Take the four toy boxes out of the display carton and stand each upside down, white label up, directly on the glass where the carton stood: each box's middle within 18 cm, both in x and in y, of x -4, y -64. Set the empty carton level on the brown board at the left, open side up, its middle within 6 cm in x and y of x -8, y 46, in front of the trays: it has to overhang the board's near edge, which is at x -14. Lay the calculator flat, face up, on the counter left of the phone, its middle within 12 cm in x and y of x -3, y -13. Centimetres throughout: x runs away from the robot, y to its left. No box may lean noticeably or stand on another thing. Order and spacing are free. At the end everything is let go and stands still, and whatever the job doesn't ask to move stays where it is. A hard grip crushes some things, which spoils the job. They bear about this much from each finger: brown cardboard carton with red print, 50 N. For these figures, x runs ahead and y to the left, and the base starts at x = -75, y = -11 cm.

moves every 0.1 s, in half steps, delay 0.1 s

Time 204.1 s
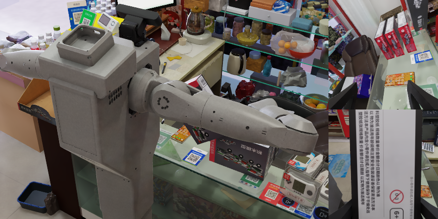C535 R551777648419534548551501586059e604720520 L470788723593520469464545418061e334746680 E500555

R538530483485500478490 L484520537517494506500
R539530484488502479490 L484520537517494506500
R557546474481502467490 L473530562528490512500
R568564470478500457490 L468538581537486516492
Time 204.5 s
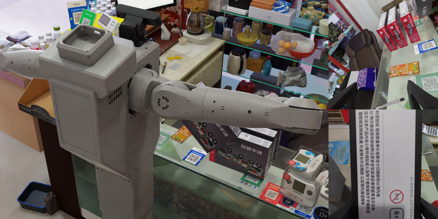C535 R557782644424547545551502586059e606705524 L468791729593525474465551422061e334745681 E500555

R577578465472500451490 L461548596546484520492
R570590465471500452490 L456548601545482518491
R564600463471502452490 L459548597543484519500e502518496
R555598464473502458490 L460550594543484519493e506526494
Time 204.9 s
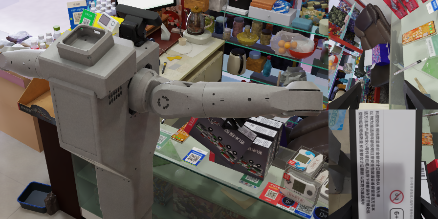C535 R571797638447578533552499586059e607695530 L459800750590544497464571440049e334745681 E500555

R535568473481500474490e508510518 L476536555524488509495
R532560475483500478490e508512518 L477548545523490512500
R531548485488500479490 L484536528515494510500
R532556484490502478490 L477540552523490512500
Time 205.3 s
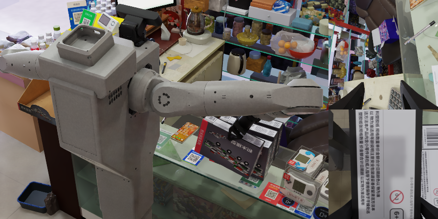C535 R576807635459587525552500586059e608695533 L456804762586549513463579451044e335747680 E500555

R521546481489500485490 L486524536515492505500
R527556482487500482490 L475538553525488511500
R523562484489500485490 L473552562530482515494
R525568491492500486490 L471570570534476520494
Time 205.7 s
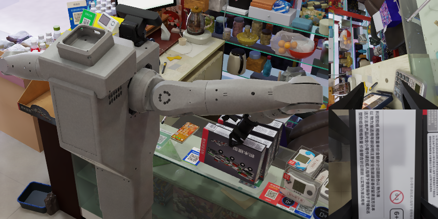C535 R578815633467592520552500585059e610696539 L450810774580552531460584464042e337751680 E500555

R517568486493500492490 L474582556528470516496
R511560482493498495490 L481586548526468513500
R509544488 L485596534520464511500
R510528494 L485602527519462512500
